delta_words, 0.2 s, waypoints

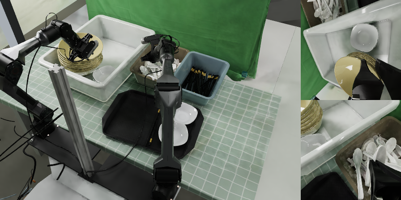R 6 853 1081, -28 77 58, 90 1 43, 4. L -280 790 1027, 30 88 38, -57 48 -66, 27. Camera 1009, 0 73 69, 100 0 0

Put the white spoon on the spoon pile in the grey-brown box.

R left 2 up 2 away 6 ccw 2 close 4 L right 8 near 4 tipnear 1 cw 2 open 1
